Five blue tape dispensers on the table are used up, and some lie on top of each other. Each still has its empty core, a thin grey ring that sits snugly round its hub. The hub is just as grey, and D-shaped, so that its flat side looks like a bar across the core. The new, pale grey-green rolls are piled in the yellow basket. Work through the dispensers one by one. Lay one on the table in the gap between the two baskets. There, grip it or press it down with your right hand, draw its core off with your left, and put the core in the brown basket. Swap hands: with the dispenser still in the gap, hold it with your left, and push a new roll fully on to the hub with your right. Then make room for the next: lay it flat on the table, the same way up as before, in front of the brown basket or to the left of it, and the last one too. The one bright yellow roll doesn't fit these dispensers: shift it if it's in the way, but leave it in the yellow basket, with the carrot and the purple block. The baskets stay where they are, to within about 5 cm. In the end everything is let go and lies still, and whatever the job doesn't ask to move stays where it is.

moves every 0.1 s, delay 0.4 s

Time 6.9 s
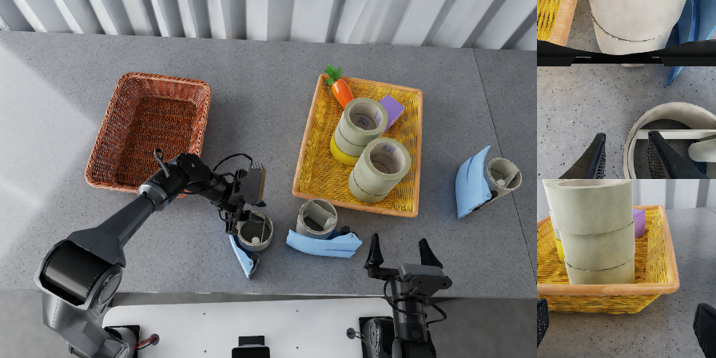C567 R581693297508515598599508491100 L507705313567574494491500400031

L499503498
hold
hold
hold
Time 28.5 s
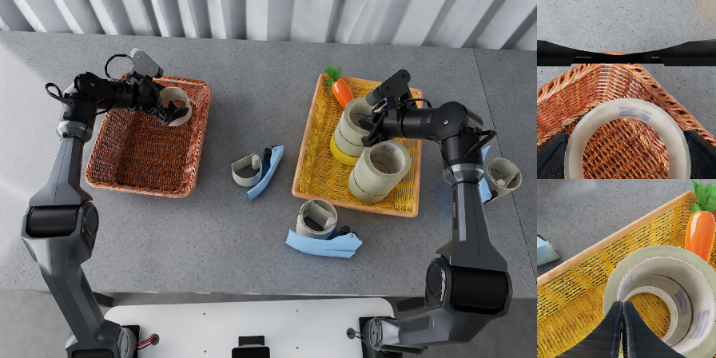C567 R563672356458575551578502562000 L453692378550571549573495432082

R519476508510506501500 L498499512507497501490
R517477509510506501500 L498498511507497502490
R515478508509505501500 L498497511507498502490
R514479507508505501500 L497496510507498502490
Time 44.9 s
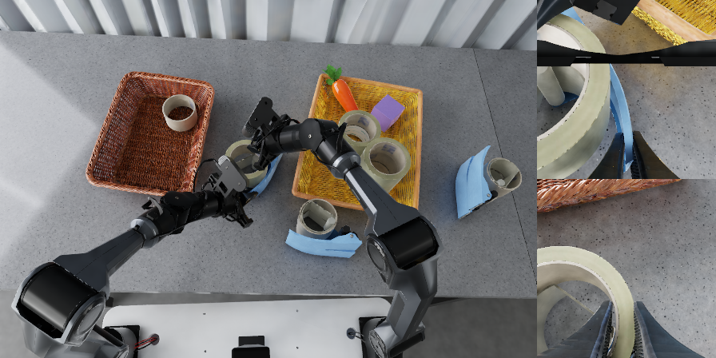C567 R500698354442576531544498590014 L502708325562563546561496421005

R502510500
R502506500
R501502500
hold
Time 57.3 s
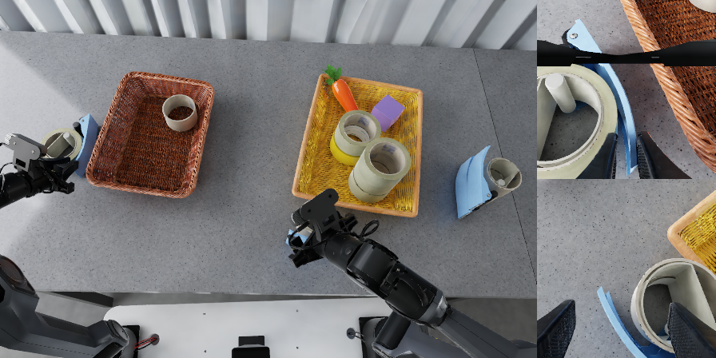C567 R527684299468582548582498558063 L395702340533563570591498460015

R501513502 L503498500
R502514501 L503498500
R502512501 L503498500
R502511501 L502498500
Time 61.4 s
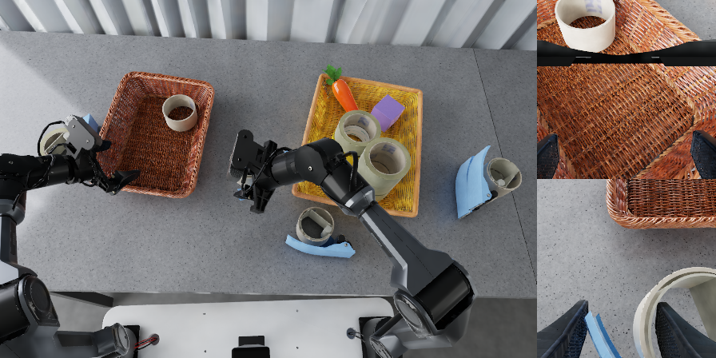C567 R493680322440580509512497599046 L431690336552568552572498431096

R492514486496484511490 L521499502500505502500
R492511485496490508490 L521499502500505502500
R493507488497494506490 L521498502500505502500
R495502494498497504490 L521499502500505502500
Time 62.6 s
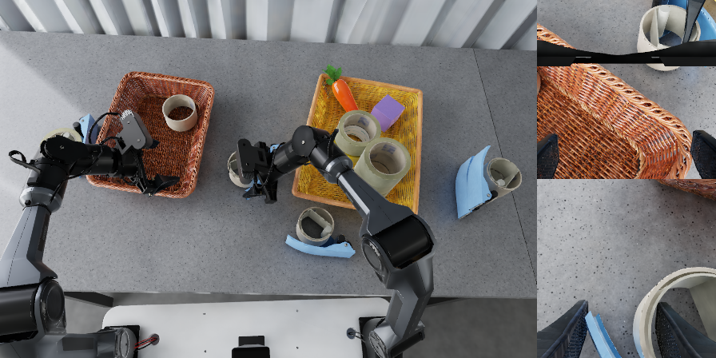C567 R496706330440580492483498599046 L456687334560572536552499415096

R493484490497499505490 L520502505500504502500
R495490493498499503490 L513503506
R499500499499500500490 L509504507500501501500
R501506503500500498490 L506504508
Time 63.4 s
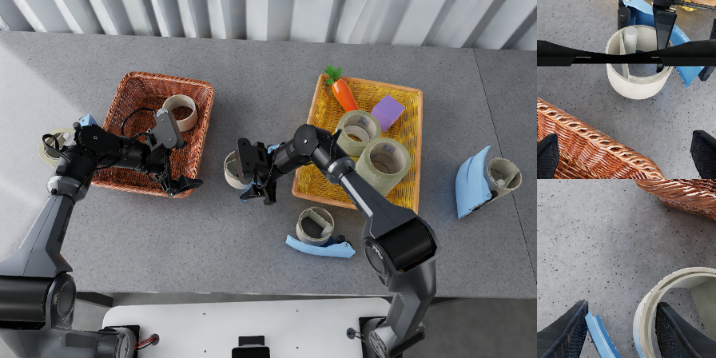C567 R494702327437577489482499598046 L468686333562574526541499409096

R504516507501501496490 L504503508
R504515508501501496490 L503503508501499500500
R503512506501501497490 L501503509
R503510505501500497490 L500503509
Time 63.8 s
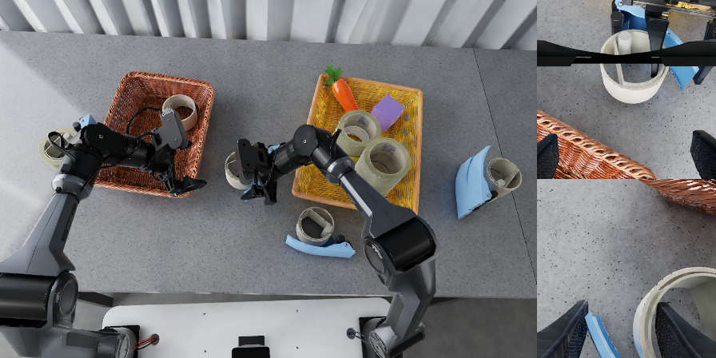C567 R495703327438578489481499598046 L470686333562574525539499408096

R502508505 L499503509
R502508504 L499503509
R501507504 L499503509
R501507504 L499502508
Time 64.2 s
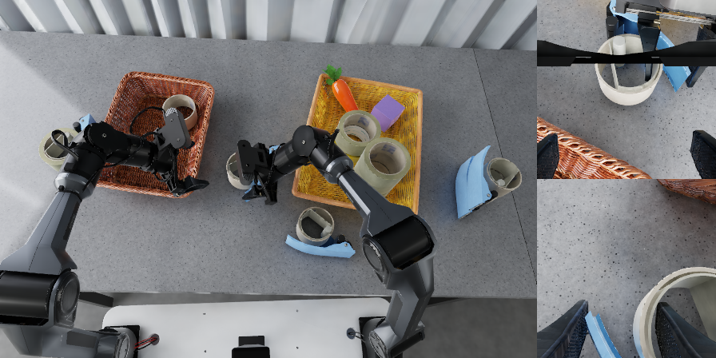C567 R495705328440579489481499598046 L471686333562574524538498407096

R501505504 L499501506
R500503503 L499500505
R499500502 L500499503
R499499502 L500499502
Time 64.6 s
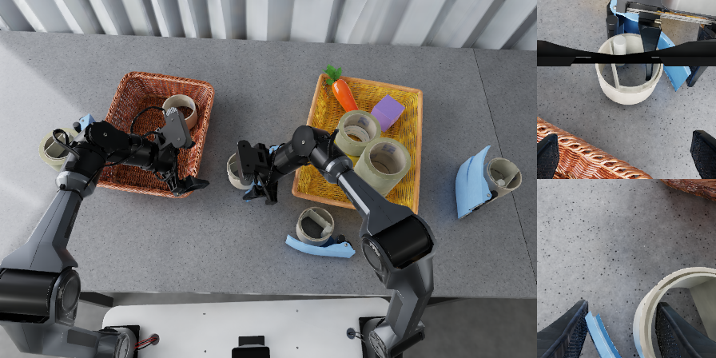C567 R496706328441580489481499598046 L471687333562575524538498407096

hold
hold
hold
hold
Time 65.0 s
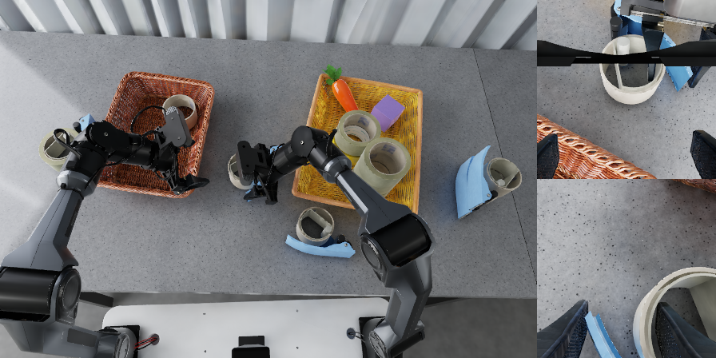C567 R496707329441580490481499598046 L471687334562575525539499408096

R500500500500501500520 L502501501
R500500500500501500520 L504502502500501501500
R501490499500500500513 L510505504500503501500
R501481498 L515507505499504501500
R503474501499503501500 L518510506499505502500
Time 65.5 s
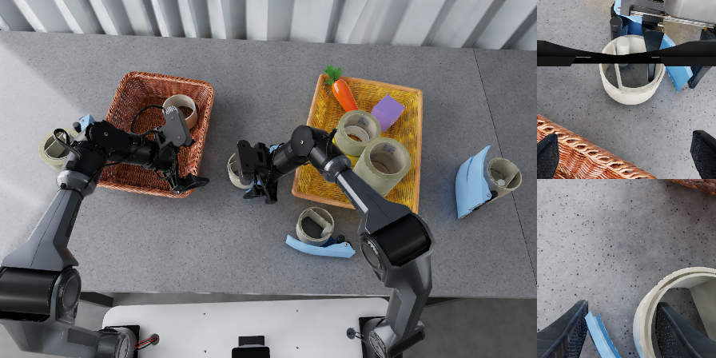C567 R496707329441580490481498598052 L471687335562574525539499408096

R506471501498506501500 L519510507500505502500
R515476511498510501500 L520510507500505503500
R524482521498514502500 L519510507500505503500
R529489527499515501500 L517509506500504502500
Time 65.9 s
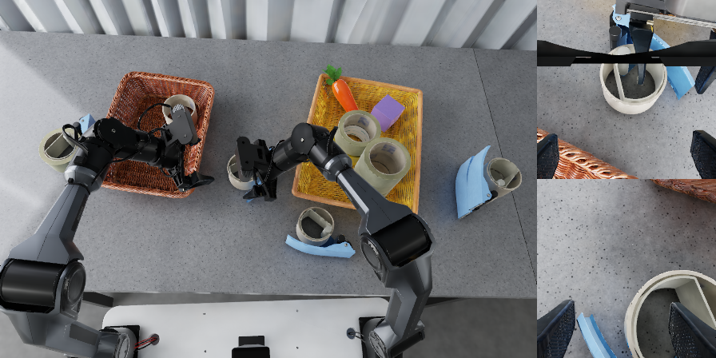C567 R495703331440580492483497598064 L475689337563575523536499407096

R528493527499514501500 L514507505500503502500
R521495521499511501500 L510504504
R517498518499509500500 L506501502
R514502516499507500500 L503500501500501501500
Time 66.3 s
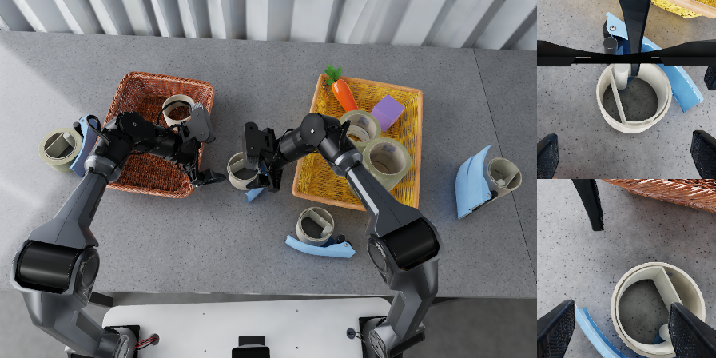C567 R501696337439579499496498600064 L482692340563576519530499405096

R512504515499506500500
R511506513499505500500 L501499499
R509505511499505500500 L501498498
R508504511500505499500 L501498497
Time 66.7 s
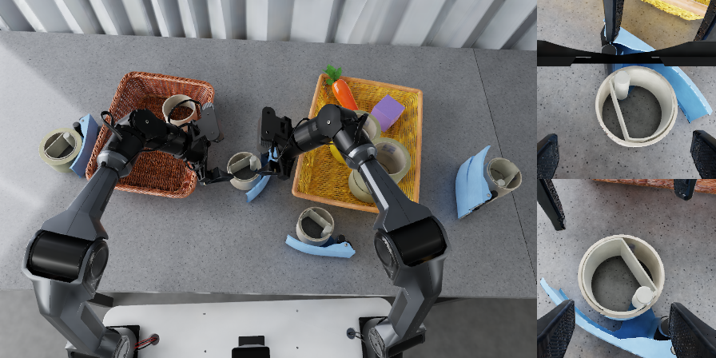C567 R506694343438578506507498600064 L485694342563576517528499404096

R507503509500504499500 L500497497
R507504509500504500500 L500497497
R507505510500504500500 L500497497
R507505510500504500500 L499497497
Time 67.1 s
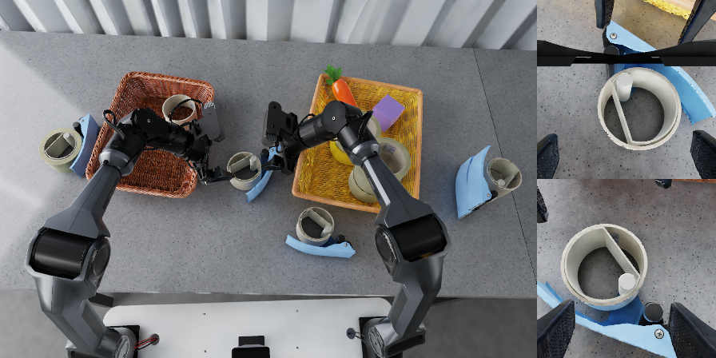C567 R508695346439579507511499599064 L486695342563576517528499404096

R505504508500503500500 L499497498
R504503506 L499497498
R503502504 L500497499
R503502504 L500497499
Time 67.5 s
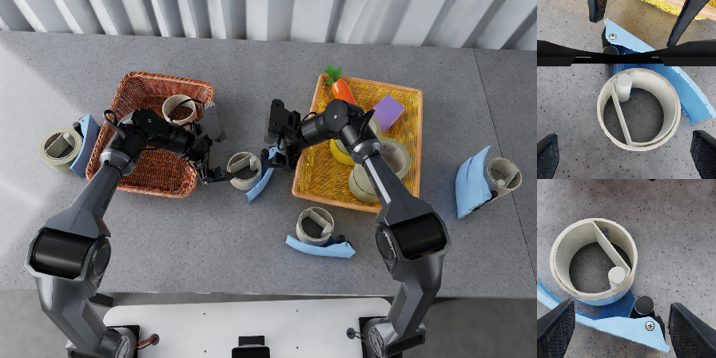C567 R510696348439579509513499599064 L486695342562576517528499404096

R503502504 L500498499
R502502503
R501502502
hold
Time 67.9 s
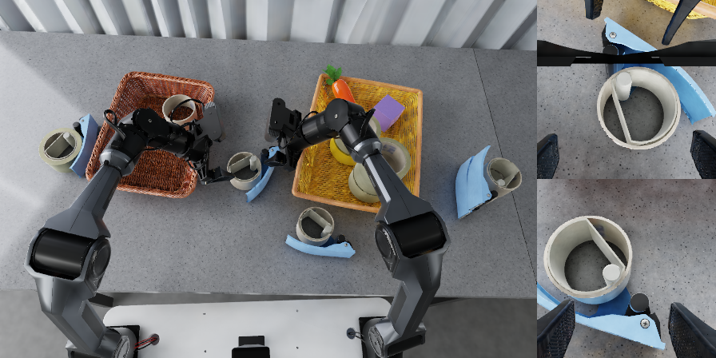C567 R510696349439579509514499599064 L486694342562577517528499404096

hold
hold
hold
R500500499500500500460 L509502499500505498500
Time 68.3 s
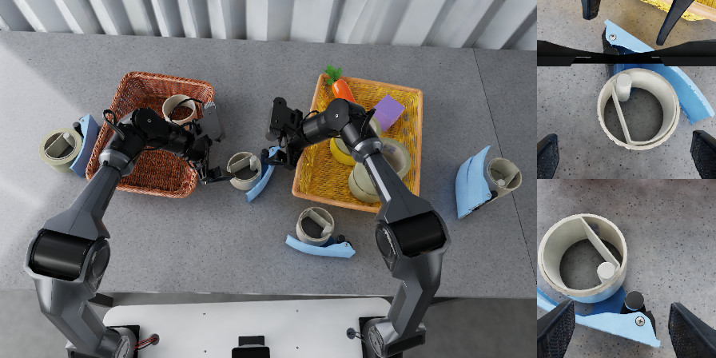C567 R511697350439579510515499599064 L486694342562577518528500404096

R500500499500500500460 L518504498501509496500
R500503499500502500460 L528507496501514494500
R500505499500504500470 L532509495501516493500
R500504499500504500484 L524507496500512494500
R498505499500507500500 L517511496500509495500
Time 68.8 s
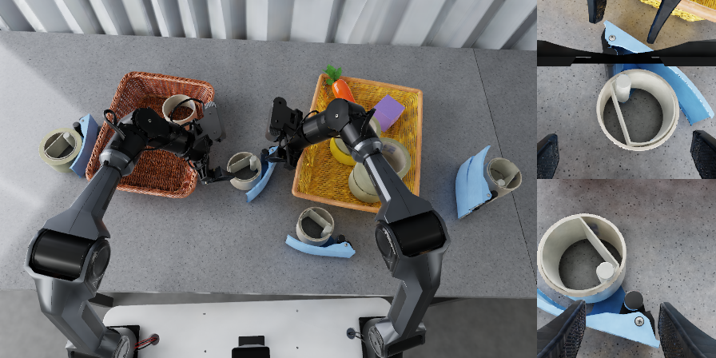C567 R511697350439579510515499599030 L487694342563576516525500403096

R498507499501509500500 L513513497500507496500
R498507499501509500500 L511512498500505496500
R497505498501505500500 L508513498499503497500
R497502498 L504513498
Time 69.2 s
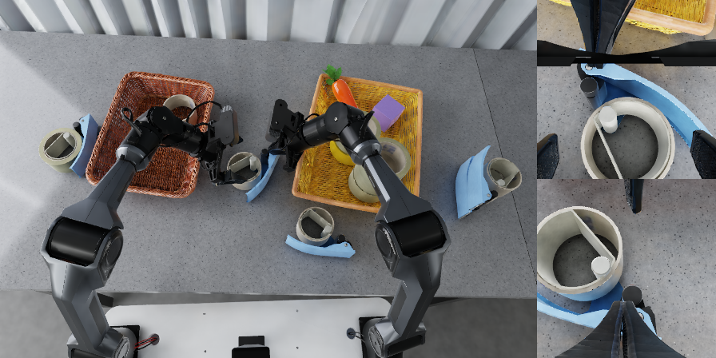C567 R511700351440579512520500598000 L495697341568572509512500401096

R498500498 L502513498
R498502498 L502513498
R498503498 L502512499
R498503498 L502509499
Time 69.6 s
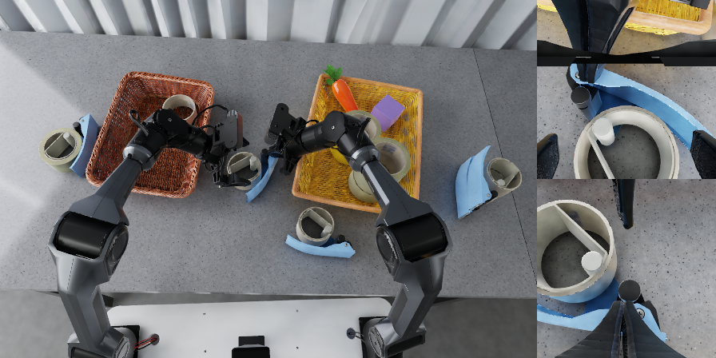C567 R512703351442580518529500596000 L497701341571571506507501400096

R498506497 L502509498
R498508497 L502510497
R498508497 L502508497
R499507497 L502506497
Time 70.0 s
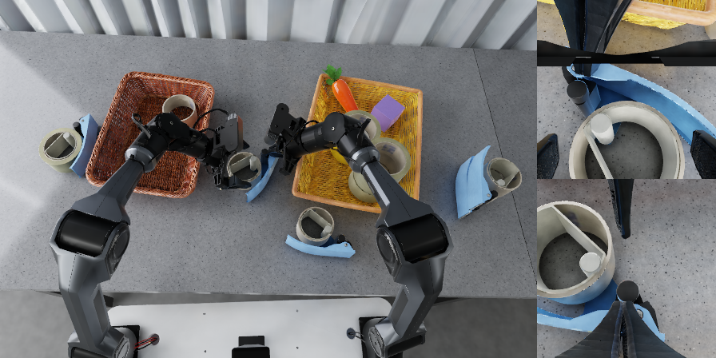C567 R512703351442579519529499596000 L497704341571571506508501400096

R499507496 L501504497
R499507496 L501503497
R499507496 L501503497
R499507496 L501503498
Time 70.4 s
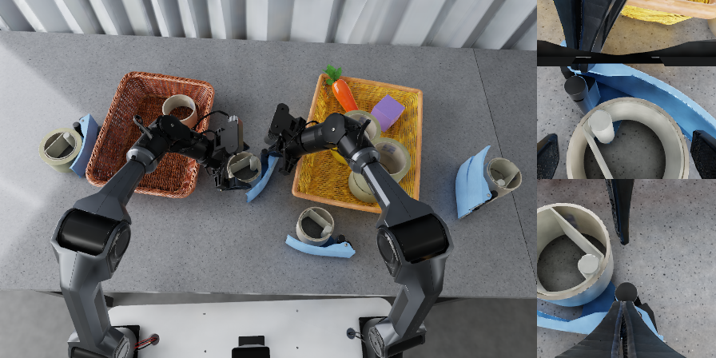C567 R511703351441578520530498595000 L497706341571570506508501400096

R499507496 L501502498
R499507496
R499507496
R499506496
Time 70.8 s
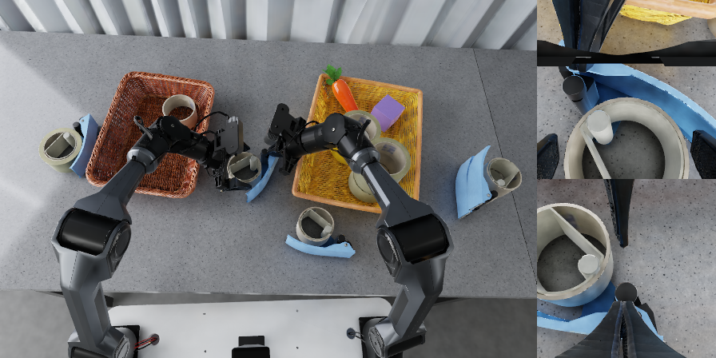C567 R511703351441578520530498596000 L498706341571570506508500400096

R499506496
R499506497
R499506497
R499506497
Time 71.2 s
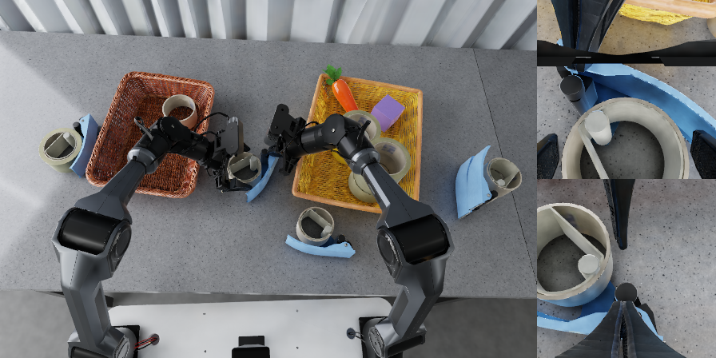C567 R511703351441578520529497596000 L498707341571570505508500400096

R499506496
R499505497
R499505497
R499505497
R499505497
R499505497
R499506497 L500500500500501500477
R499506497 L500500500500501500477
R499506497 L500499501500500500489
R499506497 L500499500500500500492
R499506497 L500490500500500500492
R500506497 L500480500501499500492
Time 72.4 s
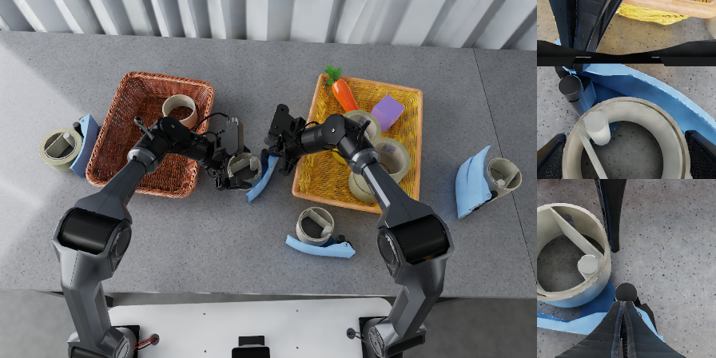C567 R511703351441578520529497596000 L498707341571570505507499400084

R500506497 L500470501500496500490
R500506497 L500462501501494500490
R500506497 L500460501501492500490
R500506497 L500461502501491500490
R499502499499501501500 L492466506501489500490
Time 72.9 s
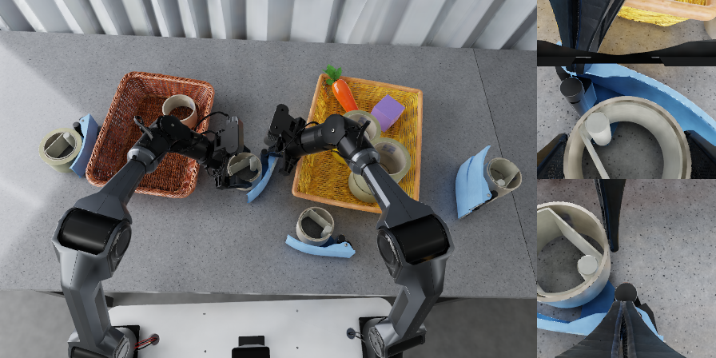C567 R511703351441578520529497596000 L498705341571570505508499400082

R498498501500501502500 L484470511502486500490
R496486504502502504500 L474475516502485500490
R494473507504503505500 L466480521502483500490
R500466505504506505500 L461487524502483500490
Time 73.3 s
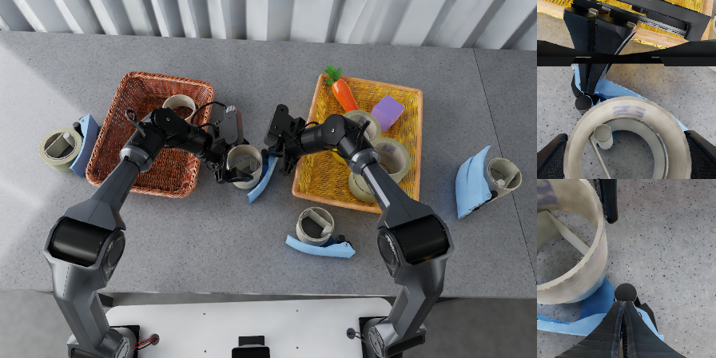C567 R511703351441578520529497596000 L498694340571570509515498401082

R508460504504509505500 L461490524502483500490
R520453501505511505500 L461492525502483500490
R528449498505512505500 L461492526503483500490
R535450497505513505500 L460493527503483501490
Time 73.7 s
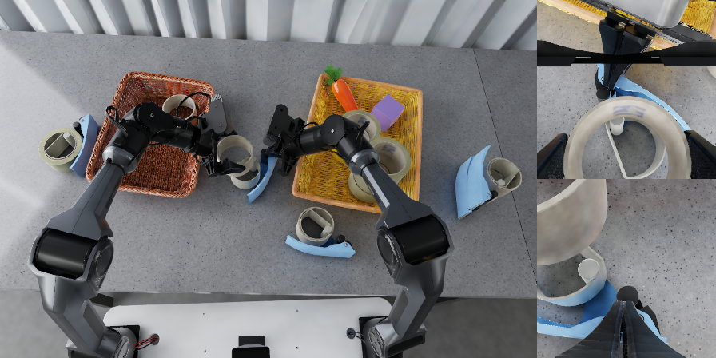C567 R510703351440578520531499595000 L489687343569570518528497404082

R538453497505514504500 L459494527503483501490
R539455497506514504500 L459495527503483501490
R539456496506514504500 L458496528503483500490
R539457496506514504500 L458496528504483501490
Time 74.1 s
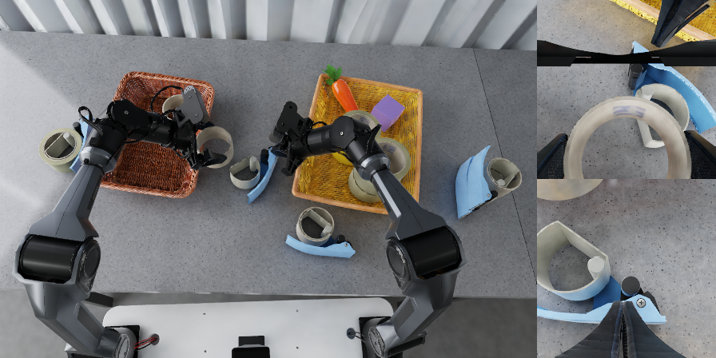C567 R516694348441576526540500592000 L478685348566570527541497409082

R539458495506514503500 L458496528504483501490
R540459495506514503500 L458497528504483501490
R541461495505514503500 L458497528503483501490
R542463496505514503500 L457497529504484501490
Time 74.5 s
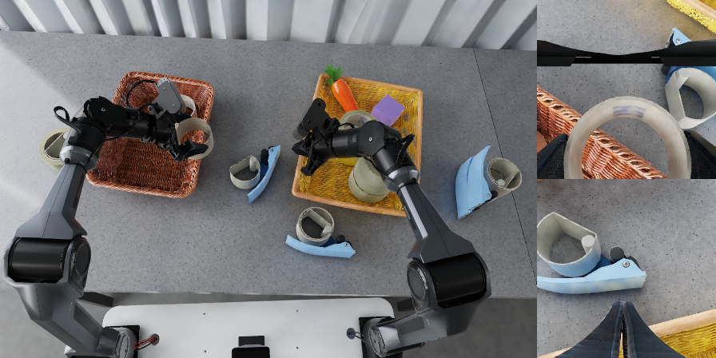C567 R528686345443575534551500586000 L466685353561570536553496415082

R542465496505515503500 L457497530504484501490
R543467495506515503500 L456498531504483501490
R543469495506515503500 L456497531504483502490
R544472495506515502500 L456498531504483502490
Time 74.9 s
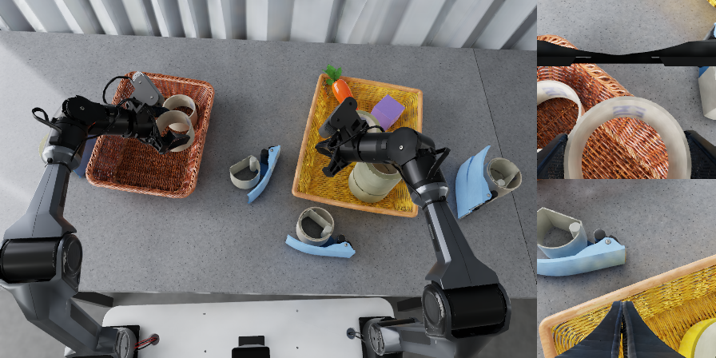C567 R540678342447574542562500578000 L454685357556571543564496423082

R544474496506515502500 L455498530504483502490
R545477496506515502500 L460500529505484502490
R546479496506515502500 L465501527505484502490
R546481496506514502500 L477507525505487502490
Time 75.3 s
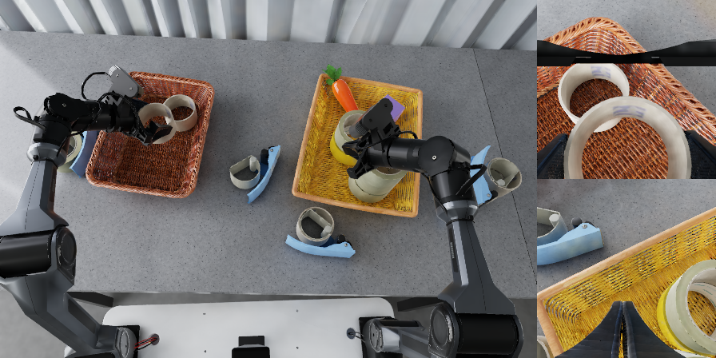C567 R553672339452573550572500569000 L443686363550571550573496432082

R544483497506513502500 L487510522505491502490
R531484500506510502500 L491507518505493502490
R527485501506509502500 L495509516505495502490
R526486501506508502500 L497509515505496502490
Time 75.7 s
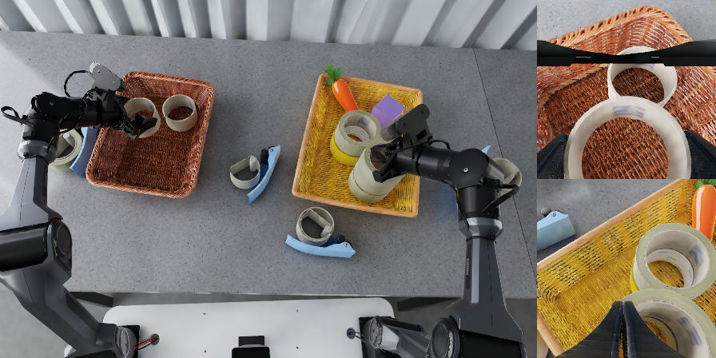C567 R568670336460572557582500558000 L434689368544571555581495442082

R526486502506508502500 L498509515505496503490
R523486502506507501500 L497507514504496503490
R519486503506507501500 L496504513505496503490
R516486503506506501500 L495502512505496502490
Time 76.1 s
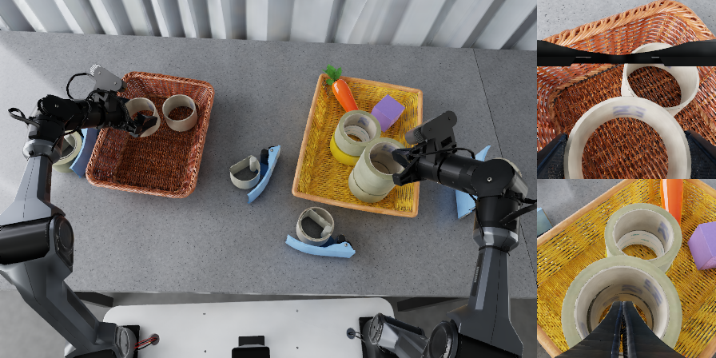C567 R577670335464571561586501550000 L434694371543571556583495444082

R515486504506505501500 L495501512505496502490
R515486504506505501500 L495501511505496503490
R514486504506505501500 L495501511505496503490
R514487504505505501500 L495501511504496503490
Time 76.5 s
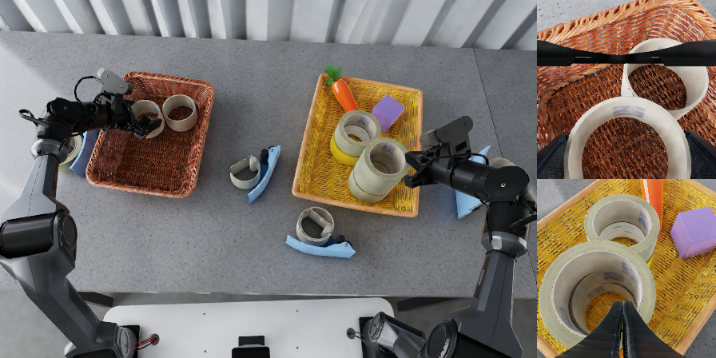C567 R582670334467570563589501546000 L435698372542571556583495444082

R512486505505504501500 L495499511504496503490
R509486505505504501500 L495497510504497502490
R506486506505503500500 L494495509505497502490
R505486506505503500500 L494493509505497503490
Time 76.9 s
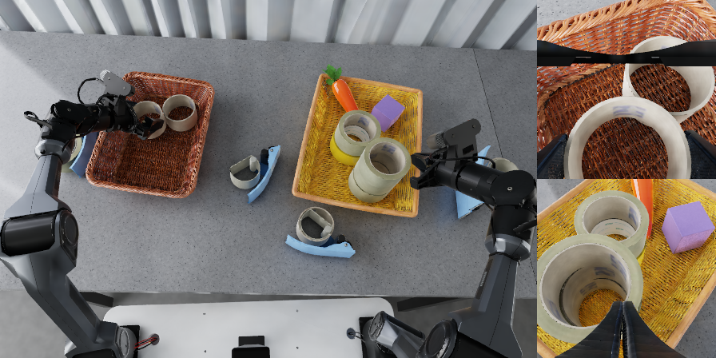C567 R585670333468570564590501543000 L436700373542571557583495444082

R505486506505503501500 L494493508505496503490
R506486506505503501500 L494493508504496503490
R505487506505502500500 L494494506503497502490
R505489505504502500500 L495494504502498501490
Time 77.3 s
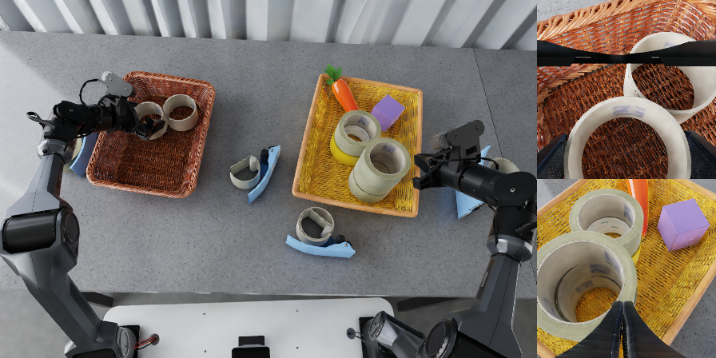C567 R587670333469570565591501542000 L436701374542571557583495444082

R504492503503501499500 L497495503
R502496502 L497495502
R501498501 L498495502
L498496501
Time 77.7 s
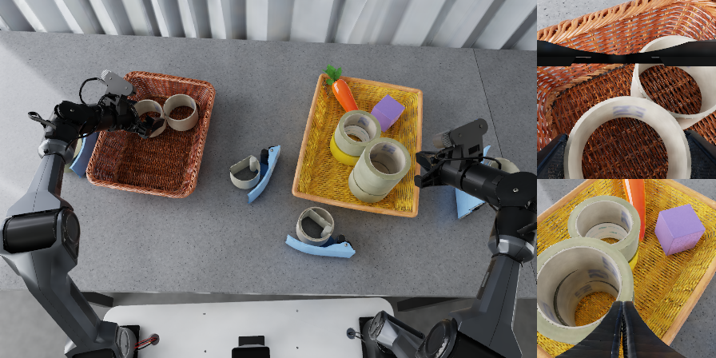C567 R587668334469567567591500541000 L435701375540570559584498446082

L499498501
hold
hold
hold
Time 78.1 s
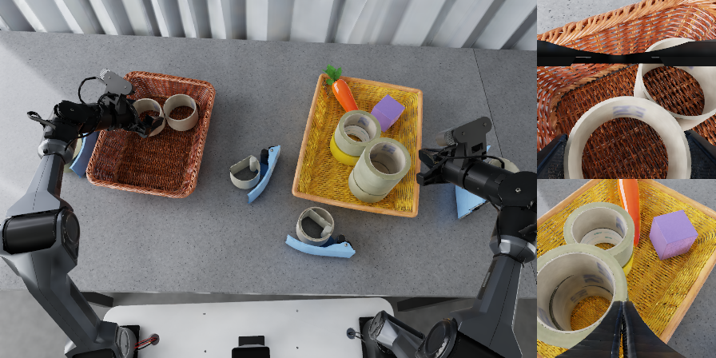C567 R588667335470567568591499540000 L435700375539570560584499446082

R498502504499500500534 L499500500500500500514
R496504508498499500534 L499500500500500500513
R494508513497499499523 L500491500500500500508
R492513517495498499505 L500481500
R492517519495499499500 L501477497
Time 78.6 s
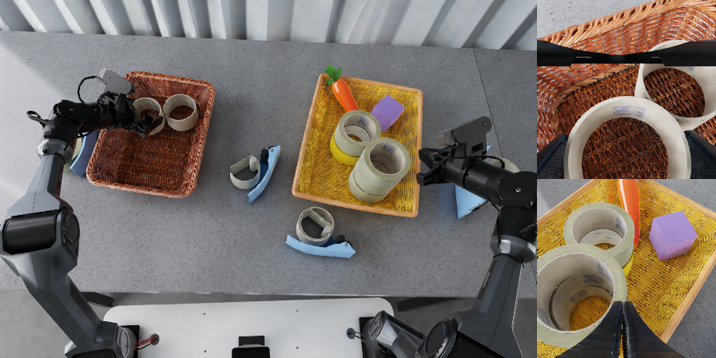C567 R588667335470566569591499541005 L434700376539570560584499446084

R493518519495499499500 L504477494499502500500
R495520515495499499500 L513487484499504500500
R496521512496499499500 L521495476499505499500
R498522507497500498500 L529503469498506499500
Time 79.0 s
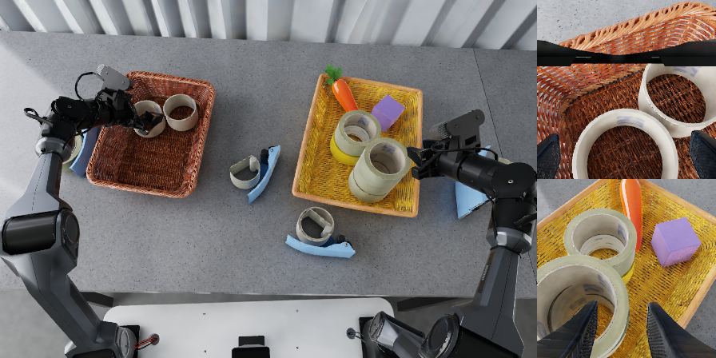C567 R585668339469568567590499543034 L434695376538569561585500447094

R499523503 L533508467498507499500
R500524500 L533510468499506499500
R500523499 L532510468499506499500
R499517499 L532511468499505499500
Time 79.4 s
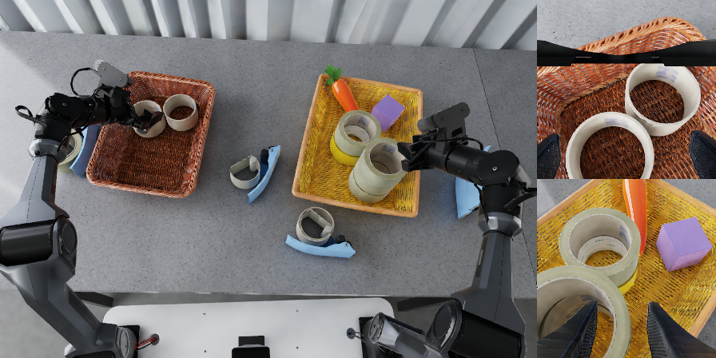C567 R583672344469569565590499543034 L437690372540569560583500445094

R499512499 L532511467499505499500
R499509499 L532512467499505499500
R498509499 L532512467498506499500
R498509499 L531513467498506499500
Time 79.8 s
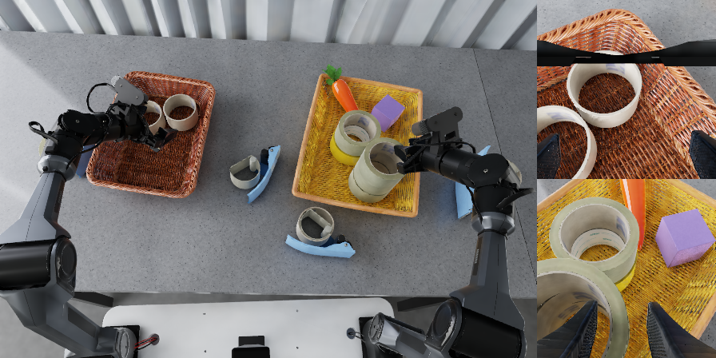C567 R583677344471570565590498543034 L449690360545569557579499439094

R498509499 L531514466498505500500
R499507499 L531515466498505500500
R499504499 L531516465497505499500
R500502499 L530516465497505499500
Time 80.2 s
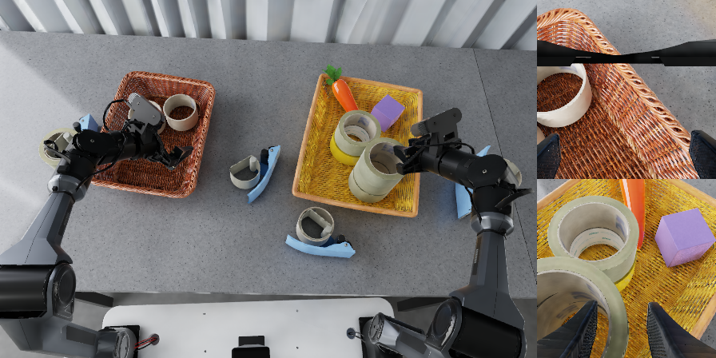C567 R583678344471570565590498543034 L459690349549568555575499434094

L530517465497505499500
L530517466497505500500
L529518466497505500500
L527518467497505500500
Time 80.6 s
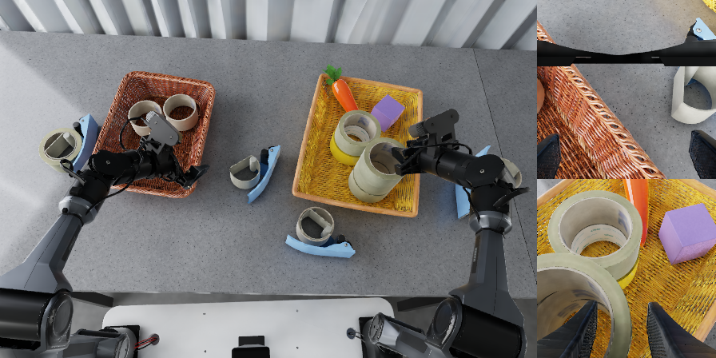C567 R583679344470571564590499543034 L469691338552566554572499431094

L524518470496505500500
L519518476496504501500
L516518480496503501500
L513518483496502501500
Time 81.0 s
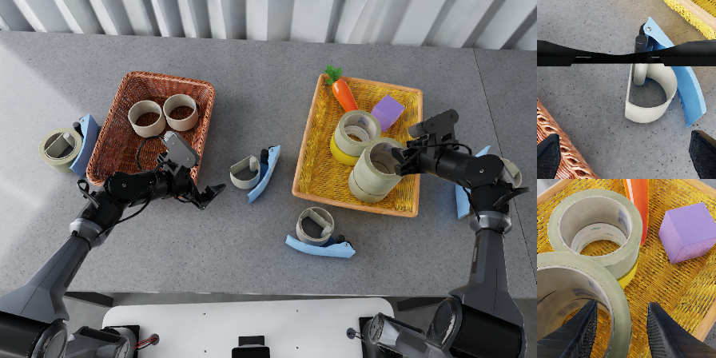C567 R583679344470571564590499543034 L478691329555565552569500428094

L511518485495502501500
L510518487495502502500
L508518489495502502500
L507519490496501502500
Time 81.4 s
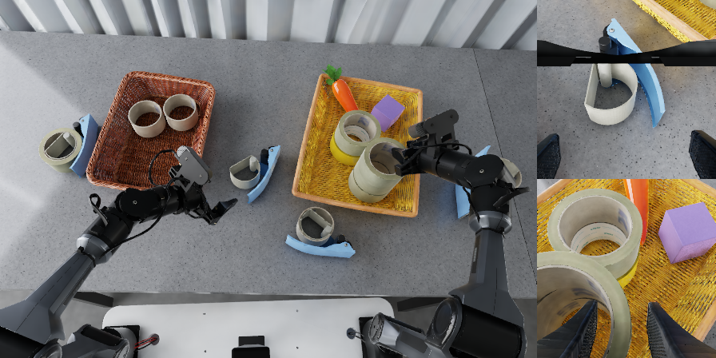C567 R583679344470571564590499543034 L484691322558564551566499425094

L505519492496501502500
L505519492496501503500
L505519491496502503500
L504519492496502503500
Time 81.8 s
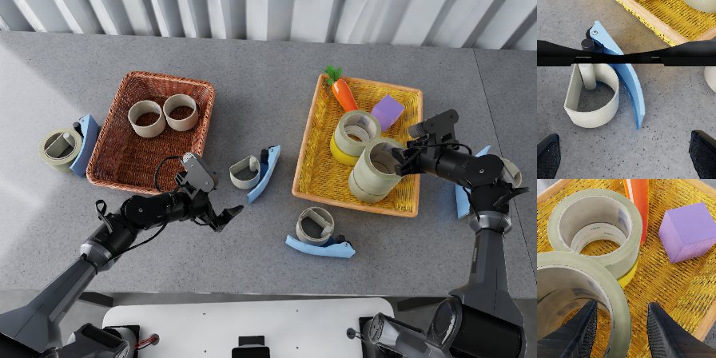C567 R583679344470571564590499543034 L488691318560563550565499424094

L502519494496502503500
L501518496496501503500
L501518497496501503500
L501518497496501504500
